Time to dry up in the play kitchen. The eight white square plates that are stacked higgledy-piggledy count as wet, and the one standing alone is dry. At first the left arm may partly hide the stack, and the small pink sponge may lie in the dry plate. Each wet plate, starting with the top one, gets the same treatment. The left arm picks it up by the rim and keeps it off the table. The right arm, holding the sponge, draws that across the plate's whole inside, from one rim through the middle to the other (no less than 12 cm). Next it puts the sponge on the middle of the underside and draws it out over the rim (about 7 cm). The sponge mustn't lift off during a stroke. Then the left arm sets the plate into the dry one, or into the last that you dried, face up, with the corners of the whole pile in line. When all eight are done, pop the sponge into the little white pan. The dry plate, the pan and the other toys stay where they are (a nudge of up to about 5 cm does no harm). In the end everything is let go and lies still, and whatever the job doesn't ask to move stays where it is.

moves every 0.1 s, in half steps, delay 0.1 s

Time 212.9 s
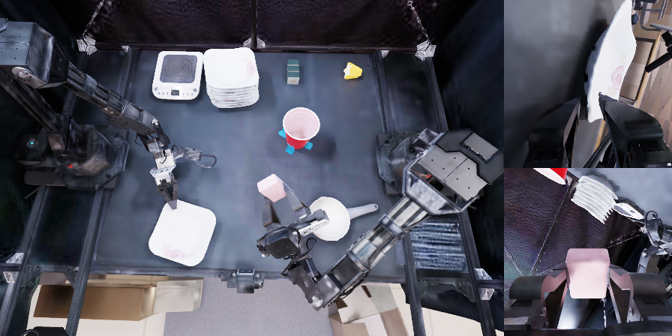C570 R509649294465509593419546465035 L445694292524556421526418449019

L498500493
L495500495
L495500495
L499500496
hold
hold
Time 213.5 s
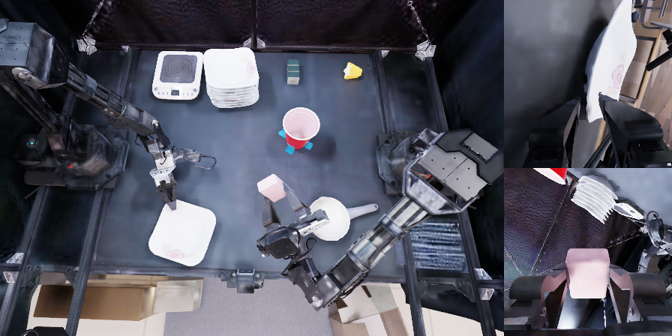C570 R509649294465509593419546465035 L444694291523556421525418449019

hold
hold
L500500500500500500482
L500500500500500500482
L500500500500500500492
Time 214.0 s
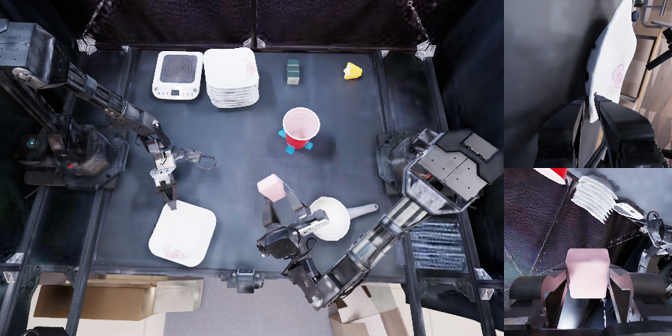C570 R509649294465509593419546465035 L444694291523556421524418449008

L500500500500498500493
L500500500500498500493
L500496500
L500492500
L500474500
L502458501
